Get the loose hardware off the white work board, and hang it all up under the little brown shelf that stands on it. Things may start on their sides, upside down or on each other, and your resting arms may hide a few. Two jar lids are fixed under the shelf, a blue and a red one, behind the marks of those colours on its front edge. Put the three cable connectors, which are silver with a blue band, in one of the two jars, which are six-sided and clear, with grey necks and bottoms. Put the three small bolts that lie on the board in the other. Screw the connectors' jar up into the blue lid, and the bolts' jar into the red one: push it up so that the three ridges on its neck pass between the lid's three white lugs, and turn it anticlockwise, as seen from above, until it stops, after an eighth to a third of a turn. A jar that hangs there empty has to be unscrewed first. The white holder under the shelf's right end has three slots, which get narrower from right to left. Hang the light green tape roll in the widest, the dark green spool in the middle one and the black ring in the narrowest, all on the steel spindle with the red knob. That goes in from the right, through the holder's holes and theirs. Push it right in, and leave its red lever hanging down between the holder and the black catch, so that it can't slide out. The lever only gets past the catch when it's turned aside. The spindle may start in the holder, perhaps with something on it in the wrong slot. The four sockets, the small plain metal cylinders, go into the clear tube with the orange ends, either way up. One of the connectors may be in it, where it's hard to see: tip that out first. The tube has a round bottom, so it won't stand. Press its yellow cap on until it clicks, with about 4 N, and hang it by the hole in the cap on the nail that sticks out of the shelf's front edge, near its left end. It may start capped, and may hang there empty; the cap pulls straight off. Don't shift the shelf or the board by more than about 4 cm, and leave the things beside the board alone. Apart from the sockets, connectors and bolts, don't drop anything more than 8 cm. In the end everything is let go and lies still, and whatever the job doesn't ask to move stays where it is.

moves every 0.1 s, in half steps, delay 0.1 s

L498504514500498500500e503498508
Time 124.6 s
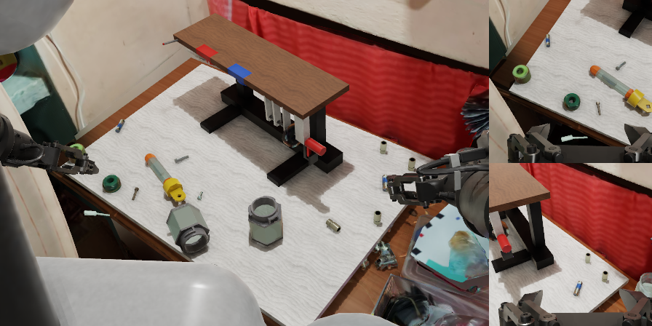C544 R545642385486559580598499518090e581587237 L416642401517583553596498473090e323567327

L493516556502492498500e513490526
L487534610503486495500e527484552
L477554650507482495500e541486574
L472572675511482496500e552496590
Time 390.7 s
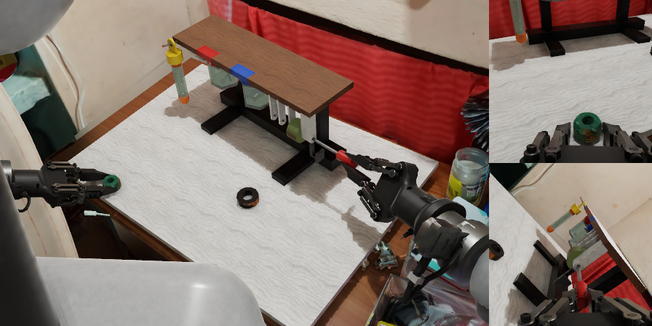C544 R521646399450515585546421540015e589599254 L418675423581547535540499408037e321591332

L500500498500500500488
L500500498500500500489
L502502498500500500494
L502502500500500500494
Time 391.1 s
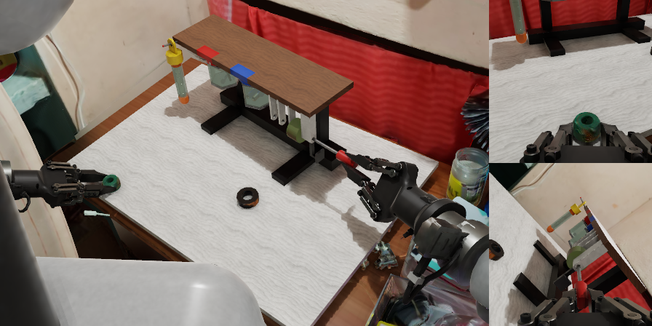C544 R521646399450515585546421540015e589599254 L418675423581547535540499408033e321591332

L502482498500502500494
L502460498500502500504
L500464502
L504484501
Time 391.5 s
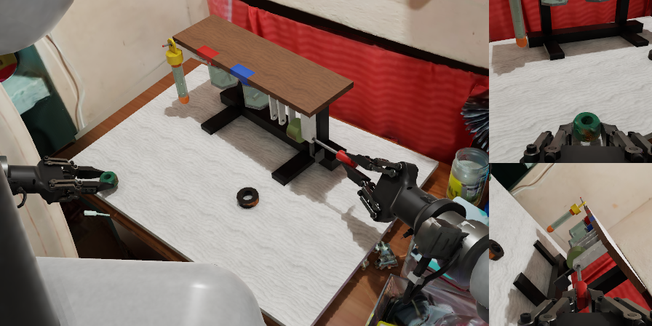C544 R521646399450515585546421540015e589599254 L418671423581547535539500408033e321591330

hold
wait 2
L504498499e500500502
L516494499497500494500e503500506
L534486498492498489500e507502515
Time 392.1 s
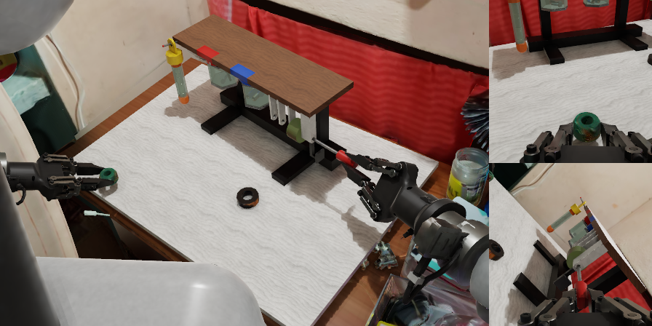C544 R521646399450515585546421540015e589599254 L419670423582546534540498408033e321591331

L550482495489498484500e510502521
L566476493486500478500e513504528
L577472489481500475500e516506534
L583466490479498471500e518508535
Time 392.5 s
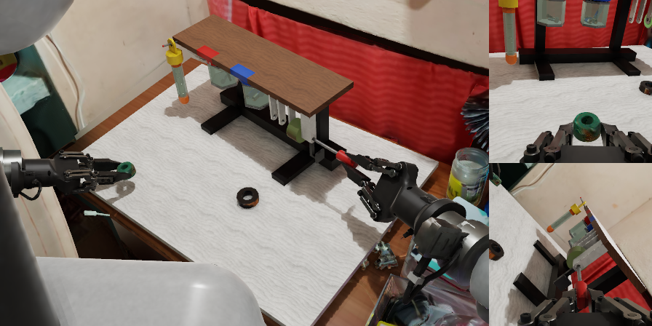C544 R521646399450515585546421540015e589599254 L432665422588536531540482410033e323592336

L589462489476498470500e521508539
L595462486472498468500e526510542
L597458485470496465500e528514544
L595460486466496465500e532516545
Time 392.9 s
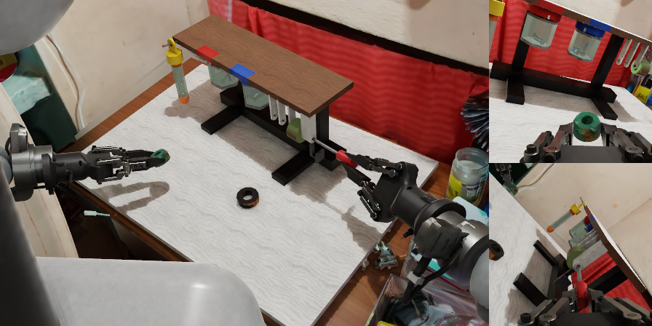C544 R521646399450515585546421540015e589599254 L451656420594520529535455418033e329594345

L593462486464496466500e534518545
L591462488462496466500e536520544
L589468489460494466500e538522542
L583472490460494468500e539524540
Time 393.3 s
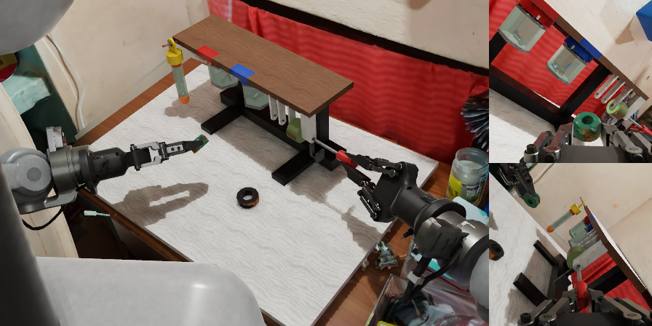C544 R521646399450515585546421540015e589599254 L469648419595504530523426437033e336598354

L577478489460496470500e539524538
L572482492459494473500e538524534
L566488493459494475500e538524530
L561492489464496478500e537524528
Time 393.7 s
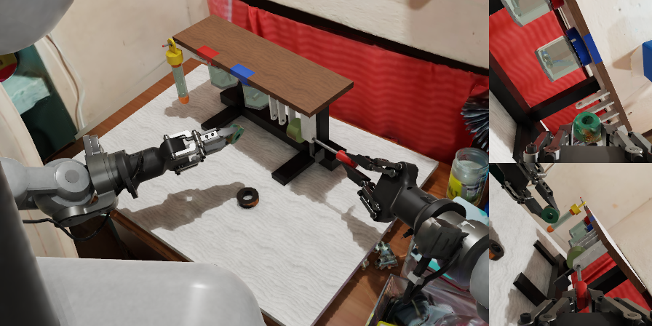C544 R521646399450515585546421540015e589599254 L484644418594495535508407463033e344602361

L553496491466496481500e534522522
L547498492469496483500e530520519
L539502493473496486500e527518516
L531504493478498490500e520516513
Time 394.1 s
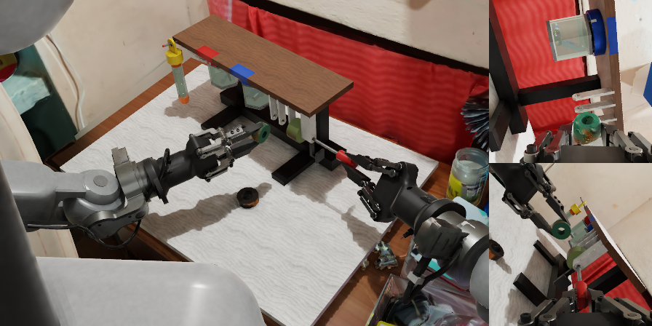C544 R521646399450515585546421540015e589599254 L493644417592492540498401486033e350606365

L521502494484498493500e516510507
L513500496491500495500e509506505
L506498497e504504501
L502498502
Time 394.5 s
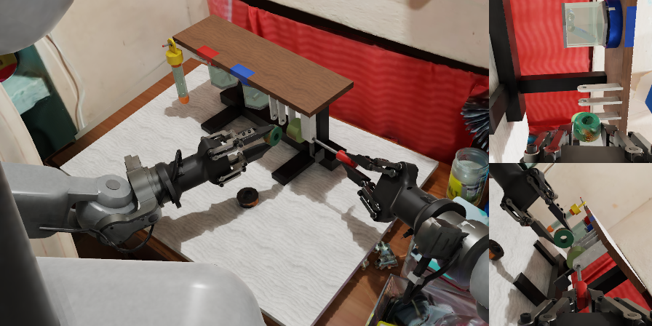C544 R521646399450515585546421540015e589599254 L496645416591492540494400493033e352608367

hold
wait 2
L503500504
L507500505
L509500505
